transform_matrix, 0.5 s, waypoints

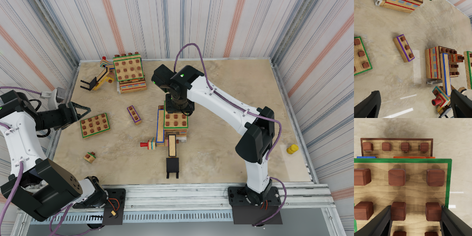R 303 -17 183, 27 0 -96, 0 -100 0, 45. L 262 339 230, 56 -54 -63, -3 -77 64, 69. Camera -113 -6 845, 49 0 -87, -2 -100 -1
right matrix: 0.964 -0.004 0.267 0.303 -0.004 -1.000 -0.001 -0.017 0.267 0.000 -0.964 0.183; gripper: 0.045
left matrix: 0.829 -0.032 0.558 0.262 0.336 -0.769 -0.543 0.339 0.446 0.638 -0.627 0.230; gripper: 0.069

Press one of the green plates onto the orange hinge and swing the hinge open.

right matrix: 0.964 -0.011 0.265 0.331 -0.011 -1.000 -0.003 -0.016 0.265 0.000 -0.964 0.179; gripper: 0.000
left matrix: 0.829 -0.032 0.558 0.261 0.336 -0.769 -0.543 0.338 0.446 0.638 -0.628 0.231
